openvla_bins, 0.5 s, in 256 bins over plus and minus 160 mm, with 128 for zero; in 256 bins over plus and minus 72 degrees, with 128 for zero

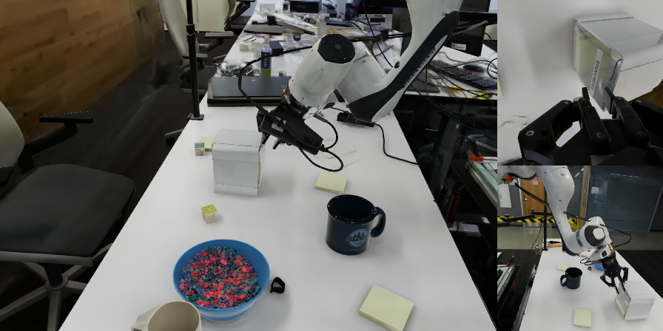R 57 -62 1026, -31 45 84, -90 -41 -11, 26. Camera 602, 0 -86 -51

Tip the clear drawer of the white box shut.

141 105 98 126 128 127 202
